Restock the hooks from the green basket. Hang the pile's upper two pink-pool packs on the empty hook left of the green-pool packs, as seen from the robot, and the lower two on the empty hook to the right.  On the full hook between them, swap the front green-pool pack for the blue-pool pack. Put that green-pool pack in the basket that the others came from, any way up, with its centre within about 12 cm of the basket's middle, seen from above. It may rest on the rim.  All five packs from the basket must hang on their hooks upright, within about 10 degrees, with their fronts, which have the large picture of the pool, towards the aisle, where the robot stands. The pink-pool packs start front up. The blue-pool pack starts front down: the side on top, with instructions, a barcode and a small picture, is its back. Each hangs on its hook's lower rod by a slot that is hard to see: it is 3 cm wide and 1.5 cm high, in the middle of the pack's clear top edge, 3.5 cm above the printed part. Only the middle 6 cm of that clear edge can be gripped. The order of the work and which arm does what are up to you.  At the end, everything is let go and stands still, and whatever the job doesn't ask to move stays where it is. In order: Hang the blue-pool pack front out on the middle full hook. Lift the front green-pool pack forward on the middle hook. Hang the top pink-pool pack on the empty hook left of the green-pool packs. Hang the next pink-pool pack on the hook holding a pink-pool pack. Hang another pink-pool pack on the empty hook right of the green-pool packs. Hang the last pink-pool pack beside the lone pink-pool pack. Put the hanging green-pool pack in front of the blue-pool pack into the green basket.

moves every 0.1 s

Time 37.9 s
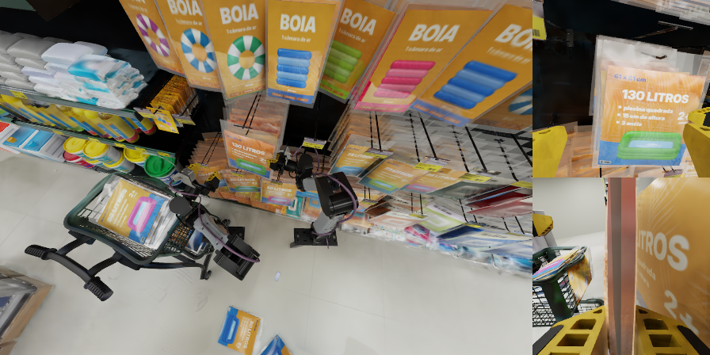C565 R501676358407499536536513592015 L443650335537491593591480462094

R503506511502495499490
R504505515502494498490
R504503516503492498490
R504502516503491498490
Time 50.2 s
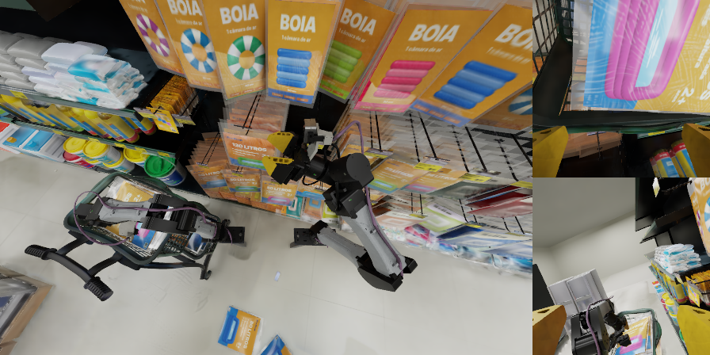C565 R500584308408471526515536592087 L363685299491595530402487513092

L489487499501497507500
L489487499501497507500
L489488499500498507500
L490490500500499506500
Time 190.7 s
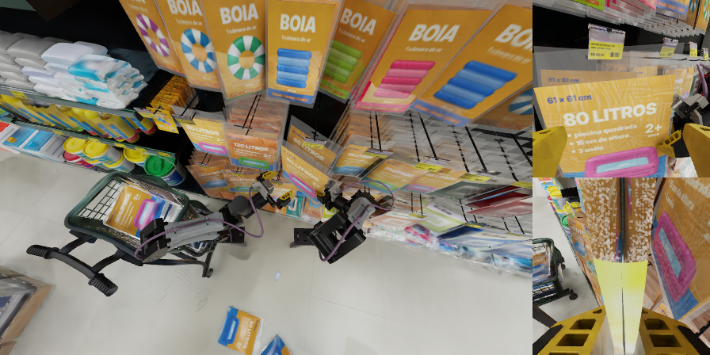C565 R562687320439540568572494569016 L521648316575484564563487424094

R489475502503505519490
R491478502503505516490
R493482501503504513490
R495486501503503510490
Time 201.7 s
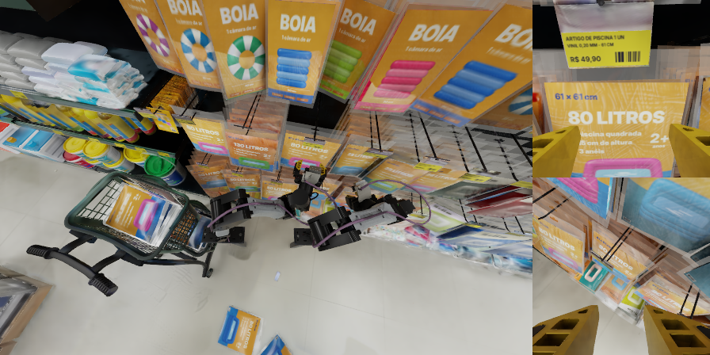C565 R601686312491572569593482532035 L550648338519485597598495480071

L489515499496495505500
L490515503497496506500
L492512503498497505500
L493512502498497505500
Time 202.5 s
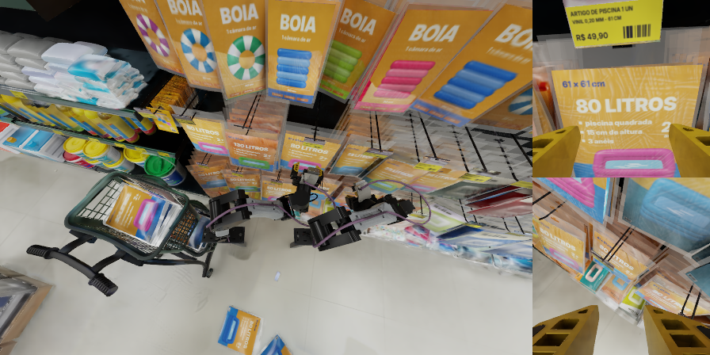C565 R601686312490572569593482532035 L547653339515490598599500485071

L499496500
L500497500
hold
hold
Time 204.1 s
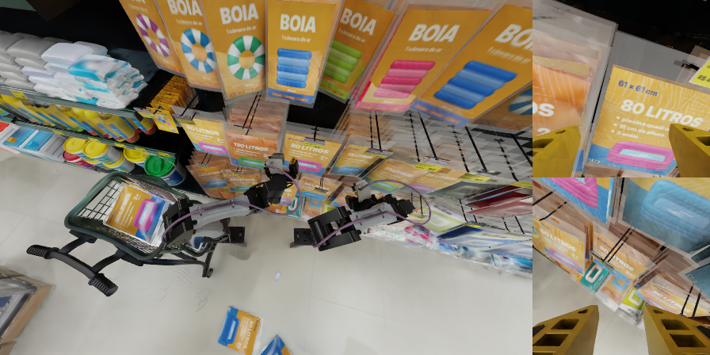C565 R601686312490572569593482532035 L520646345520512597592463486071

L456544508459504479500
L457543505457502479500
L458539503457500478500
L459529500458497476495
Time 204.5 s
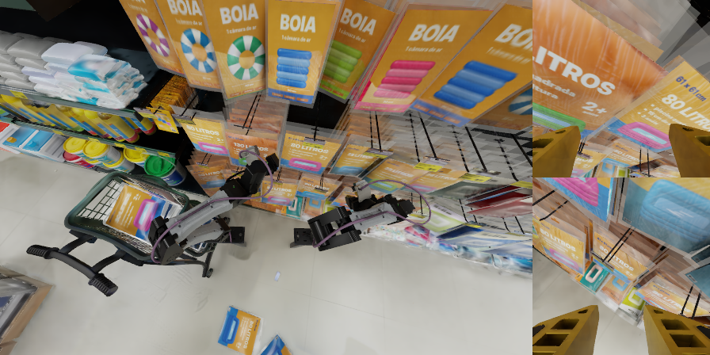C565 R601686312490572569593482532035 L501655350522542588580441508070

L460521498459495474495
L462518495460493474500
L464518494460492474500
L466518492461491473500
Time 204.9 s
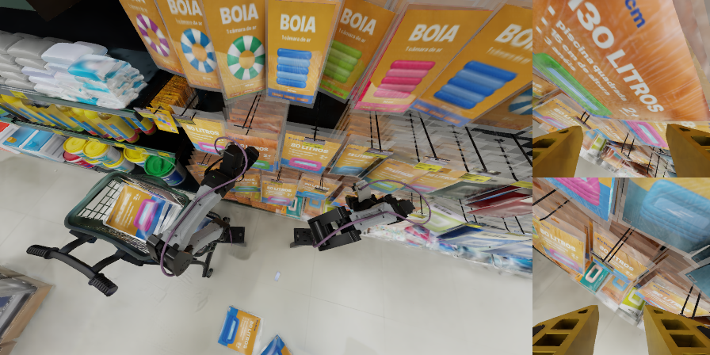C565 R601686312490572569593482532035 L485658353524562574562431538067

L467518493461490473500
L469519493462489472500
L470517493464488471500
L471515493467487469500
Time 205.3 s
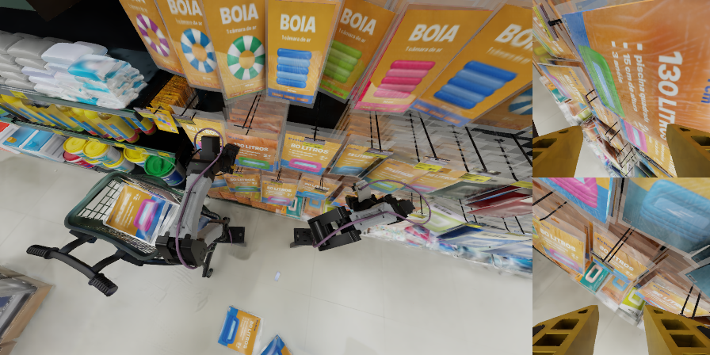C565 R601686312490572569593482532035 L467662354532579553529439574067

L471512494469487468500
L471510495471486466500
L472507497473485465500
L473506497475484464500
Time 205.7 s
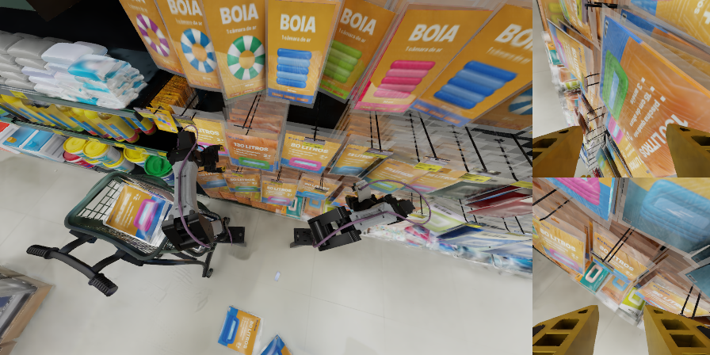C565 R601686312490572569593482532035 L452666355546579540494458590067

L474504497477484464500
L475503498479484464495
L475502498480484464495
L479501499482485465500
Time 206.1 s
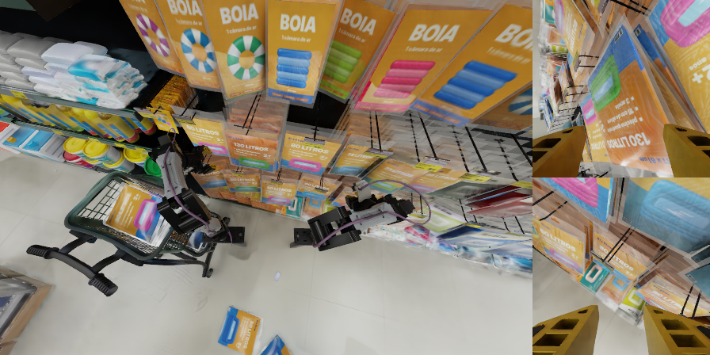C565 R601686312490572569593482532035 L439668356561570537465482592062

L482500499484485467500
L488498499486487470500
L490497499488488473500
L497496500491493479500
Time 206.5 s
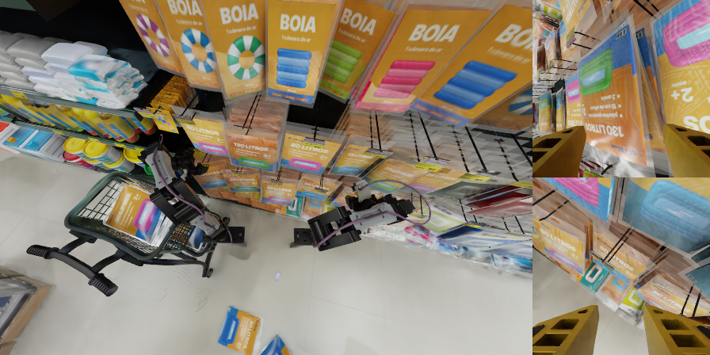C565 R601686312490572569593482532035 L432669356571559540450501587062

L502497500494496485500
L506497500495499489500
L506497500496499491500
L505498500496500492500
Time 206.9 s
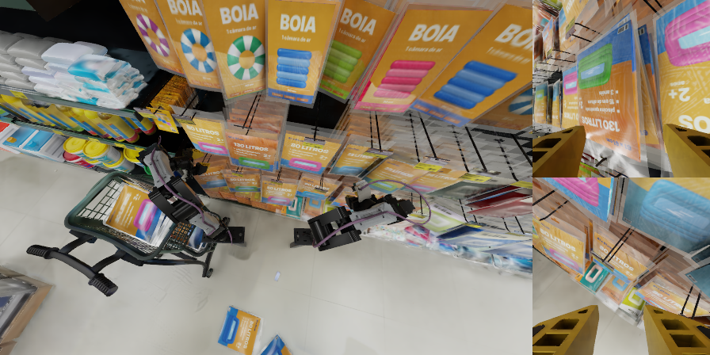C565 R601686312490572569593482532035 L431668356573556540449505586062

L504499500496500493500
L504500500497500494500
L503501500498500496500
L502500500
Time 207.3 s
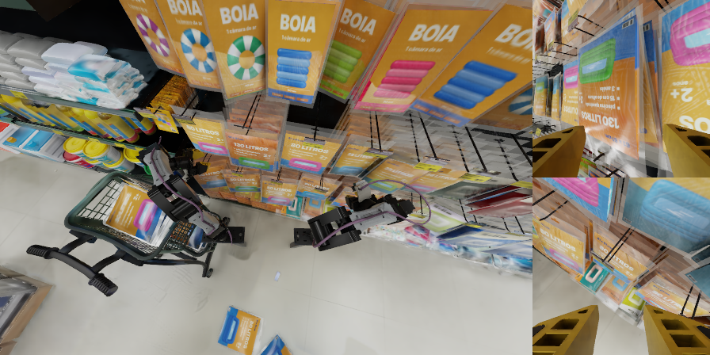C565 R601686312490572569593482532035 L432668356576553539449510585062

hold
hold
hold
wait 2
L504502509500501500492
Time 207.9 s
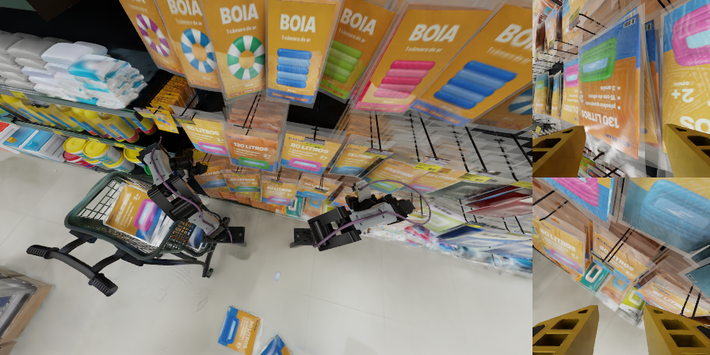C565 R601686312490572569593482532035 L432668356576552539449512585061

L508505519501503500492
L511507530502505500490
L513509538503505500494
L514509543504505500491
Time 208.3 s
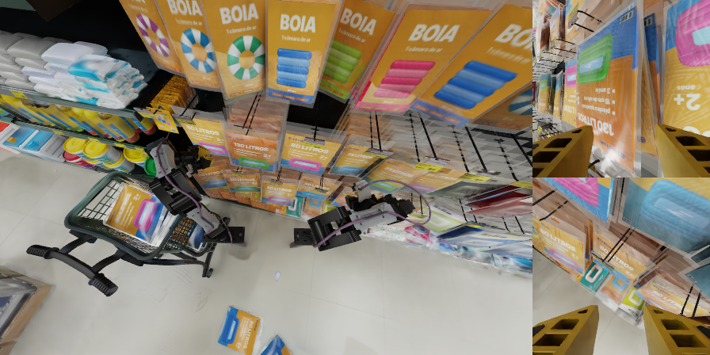C565 R601686312490572569593482532035 L437671364579551534454513588048

L514509545504505500494
L516508542504505501492
L518508537504505501495
L521508527503506500495
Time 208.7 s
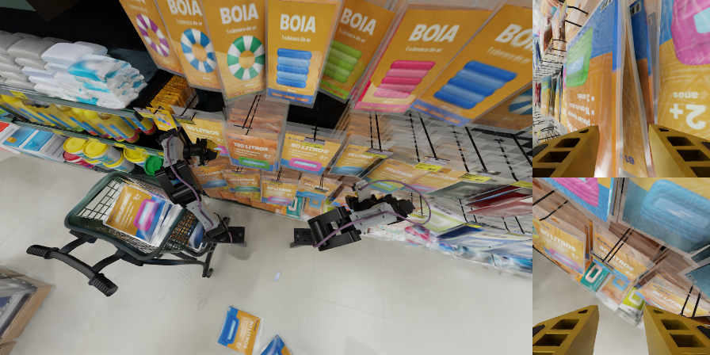C565 R601686312490572569593482532035 L443674376582550528461512591039

L522507522503506500500
L521507513503505500500
L520506506503504501500
L519506502503503501500
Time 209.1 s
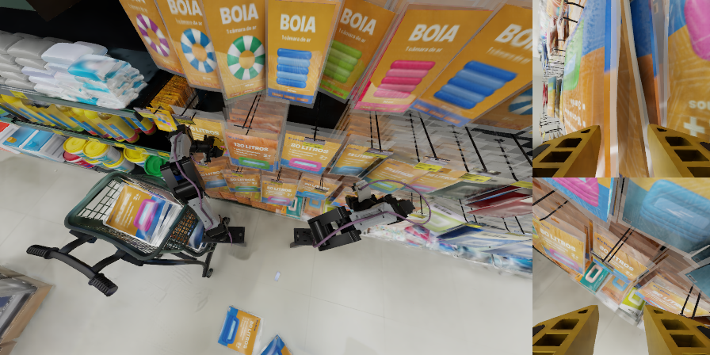C565 R601686312490572569593482532035 L451677379583550524467512594037

L519508498502503500500
L519505497503503501500
L519501496504503501500
L513496498505502501500
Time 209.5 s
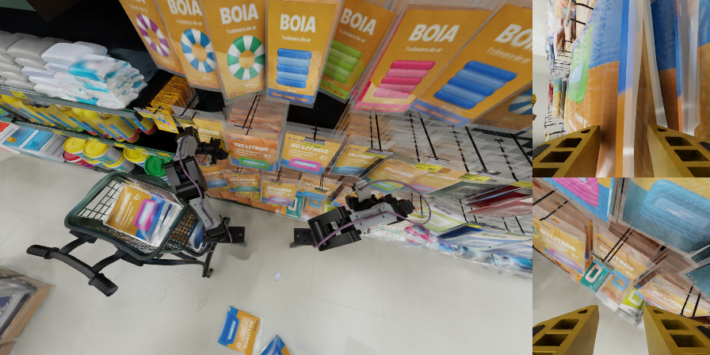C565 R601686312490572569593482532035 L457681378585550519470514594037

L507493499505501501500
L502492492505501501500
L501492483505502501500
L503493478504505501500
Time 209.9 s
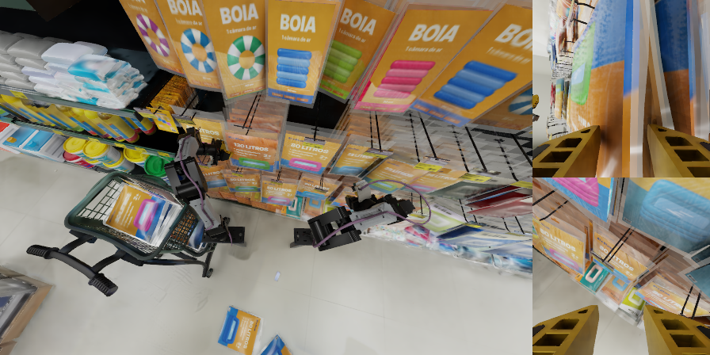C565 R601686312490572569593482532035 L458681376585550518471514595037

L506493476504508501500
L511493478502513500500
L515494480500516499500
L517494483499519498494
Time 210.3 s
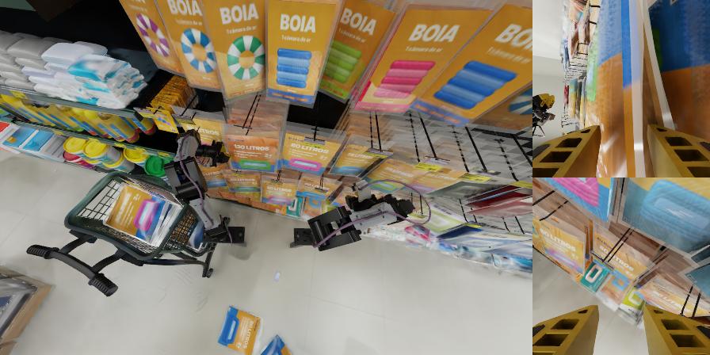C565 R601686312490572569593482532035 L459680372586550511480513597036

L521498483497521497494
L521500482496518497487
L518498482496515497490
L513496484497510498482
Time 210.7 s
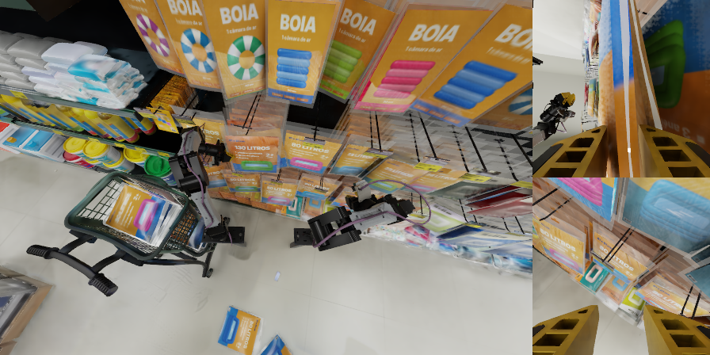C565 R601686312490572569593482532035 L463681370588548497495516599022

L509495488499507499486
L508495491500505499489
L507496495502504499492
L506496496502503499493
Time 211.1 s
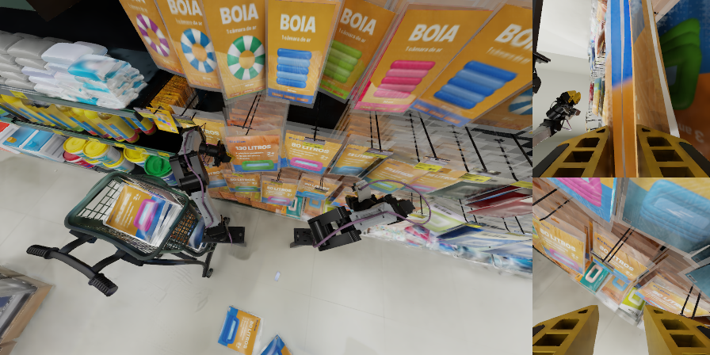C565 R601686312490572569593482532035 L464681368588547493498519598016

L506496497502503499494
L506496497502503499490
L505494497
L505491496502501499490
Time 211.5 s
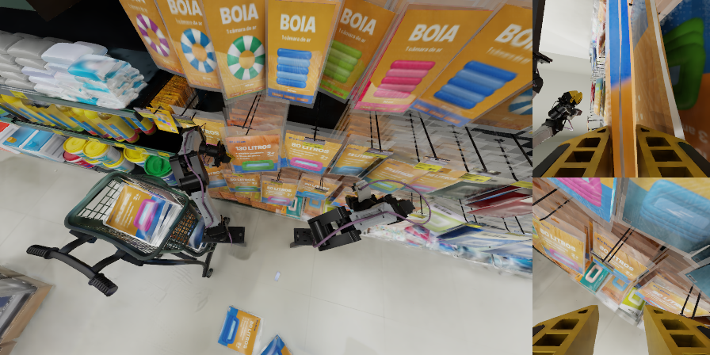C565 R601686312490572569593482532035 L464681367588547492499519598015

L504486491502499500490
L503481485502497500490
L502479475502494500490
L500477469504492500490
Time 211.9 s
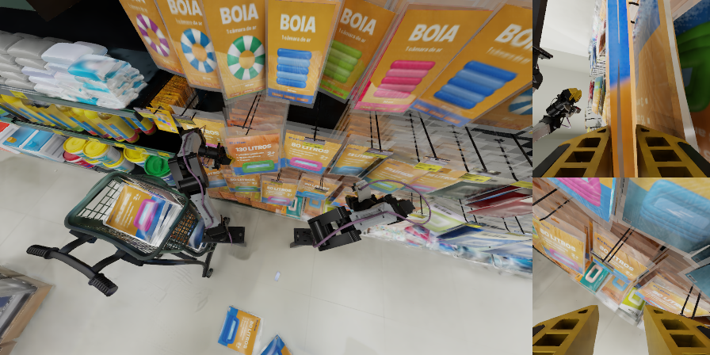C565 R601686312490572569593482532035 L464680362588547493495524597015

L499479467506492500490
L498482469509492500490
L498485473509492500490
L499487477510493500490
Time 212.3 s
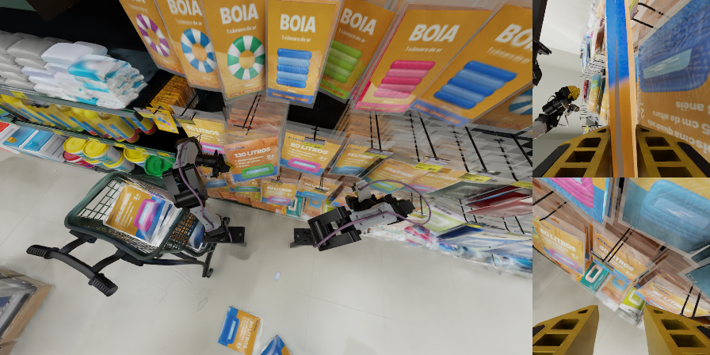C565 R601686312490572569593482532035 L464677352588548500488523597015

L498490487509495500490
L496492497505495498490
L496493503503495497490
L496493504502494497490
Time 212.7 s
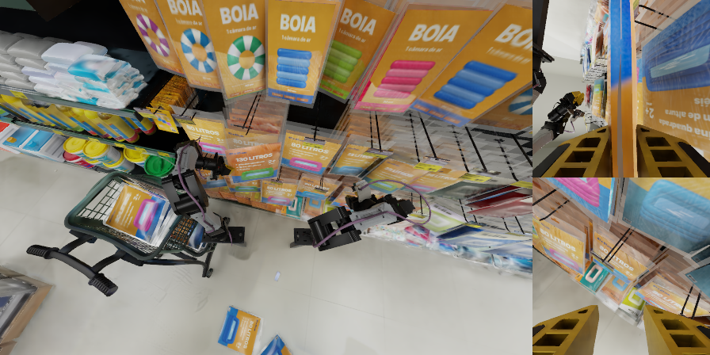C565 R601686312490572569593482532035 L464677349587550501488518598015

L496492503502494496490
L497492503501494496490
L498491502501495496490
L500491502501496496490
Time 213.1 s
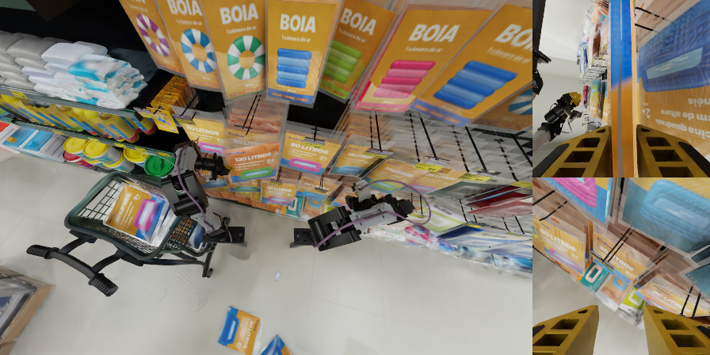C565 R601686312490572569593482532035 L463677349586550504486517597016

L502492502501497496490
L502494502501498496490
L502496502501499497490
L501498501
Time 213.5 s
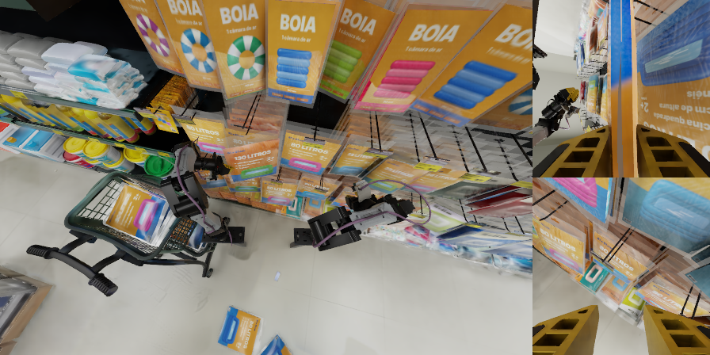C565 R601686312490572569593482532035 L463675350588548506484517597016

hold
hold
hold
hold
L487507492501498508490
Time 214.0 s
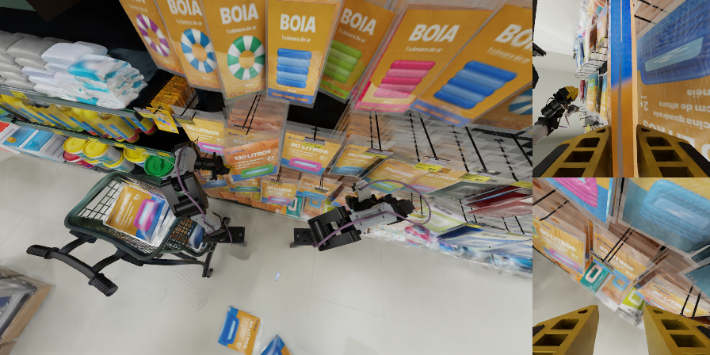C565 R601686312490572569593482532035 L463675350588547507484517597016

L475513484501497515490
L459520477504497525490
L449526474505499533490
L440531474508503539490
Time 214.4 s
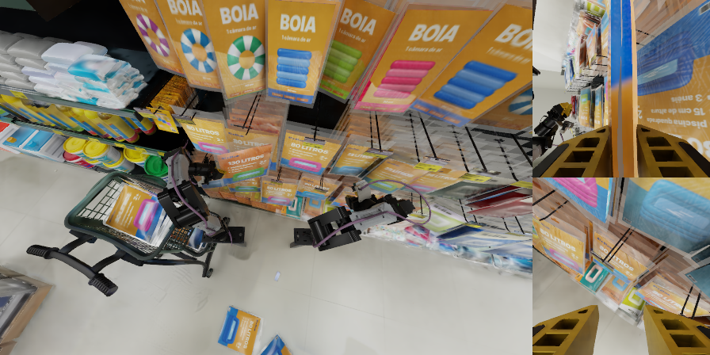C565 R601686312490572569593482532035 L452677344578560517474507596016

L435532476509506543490
L430530481511510546490
L427526485512513548490
L424521491512515549490
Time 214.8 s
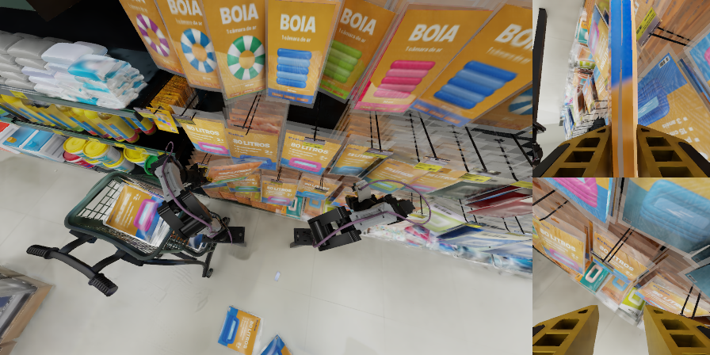C565 R601686312490572569593482532035 L436682339556579524476487596016

L421517494512515549490
L417512497513513550490
L414507499513511551490
L410500500513507552490
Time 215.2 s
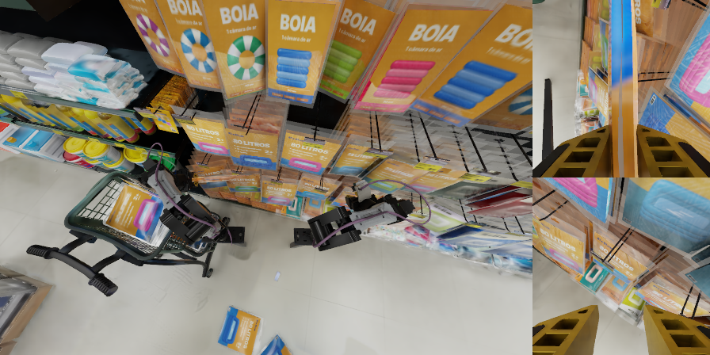C565 R601686312490572569593482532035 L414685337523590536495464593016

L406494502514503554490
L402486500515496554490
L398479497516491554490
L396469492517484552490
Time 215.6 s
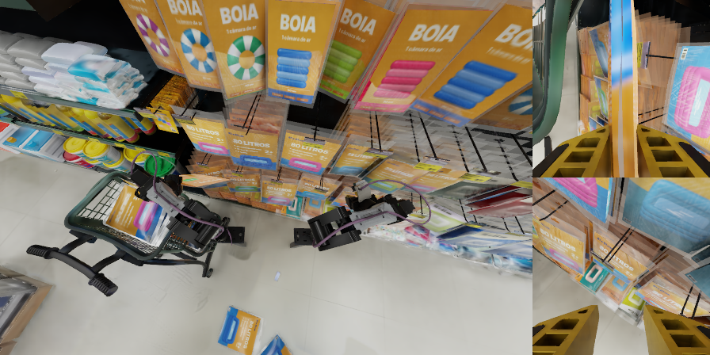C565 R601686312490572569593482532035 L394686334490586551507450586016

L395461488519479551490
L398452480522474548490
L399445472524469546490
L399439460526462542490
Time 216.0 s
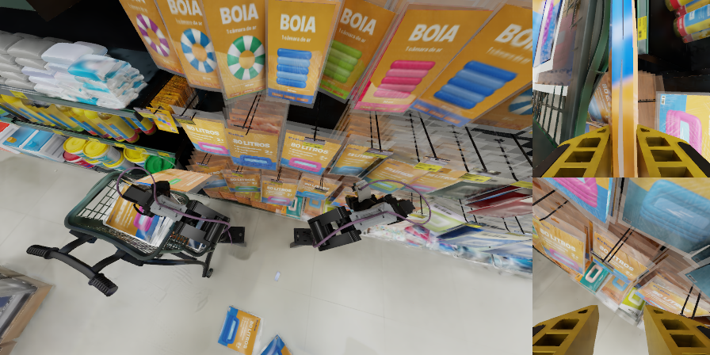C565 R601686312490572569593482532035 L377683329463567564507433574015

L400435450527457538490
L406435440529455532490
L413436434530456528490
L421442432531459523490
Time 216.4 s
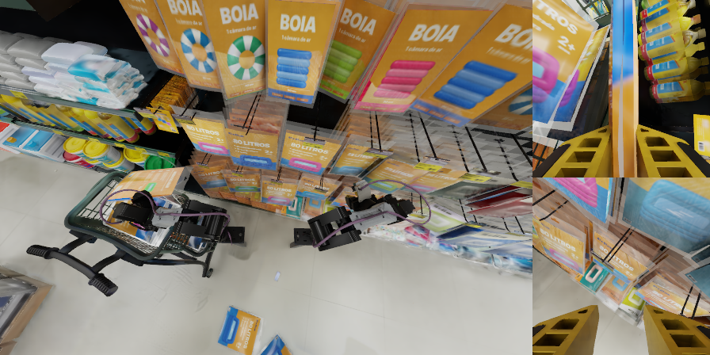C565 R601686312490572569593482532035 L360677317438548562494418557014

L430446434532463519490
L439450439530467517490
L447448446528472518490
L457456463519479520490
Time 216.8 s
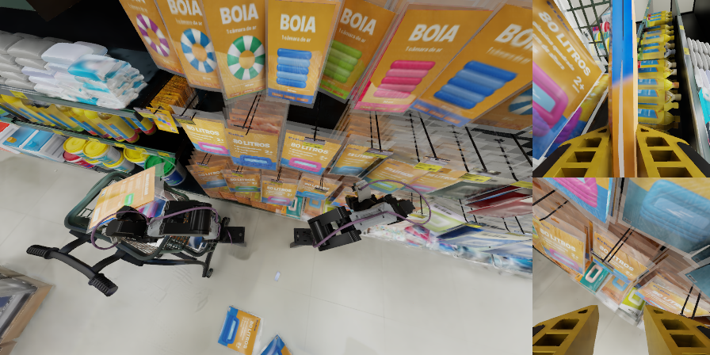C565 R601686312490572569593482532035 L345677299423537552474408529014

L463465475511484521490
L468475486504488522490
L471483489500489521490
L472484490498489522490
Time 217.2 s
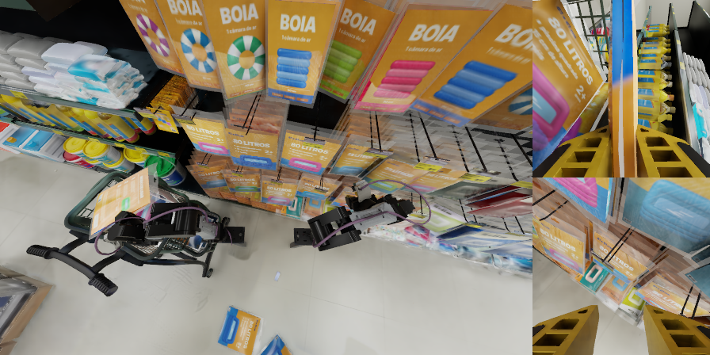C565 R601686312490572569593482532035 L340682295421535550470406518014

L472482491497489522490
L472476490496489524490
L472473489495488524490
L475471488495488522490
